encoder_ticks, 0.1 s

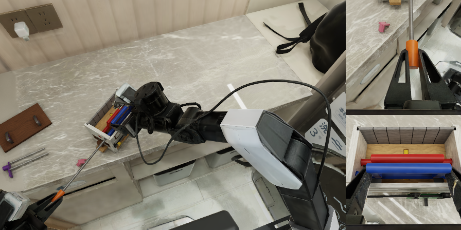R joints 40 125 -91 -6 -1 -3, 445 37 123, 64 56 -52, 66 -75 0, 87. L joints 7 83 -20 -22 -47 37, 276 247 97, 57 -65 -50, -75 -66 -1, 14. Camera 81 10 675, 49 -16 -85, -31 -95 0
2504,3468,1013,1982,2039,2013,87,2131,2989,1817,1795,1519,2469,14

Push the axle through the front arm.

2504,3468,1013,1982,2039,2013,46,2124,2992,1819,1785,1522,2462,0
